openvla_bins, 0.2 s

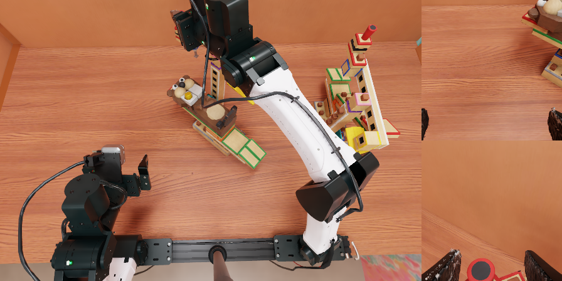R -58 -287 539, -54 -66 53, 83 -52 19, 45. L -209 47 601, 3 -62 78, 100 2 -2, 96. Camera 796, 0 -34 -94

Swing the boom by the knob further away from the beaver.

128 129 128 128 128 128 119 128 128 128 128 128 128 255
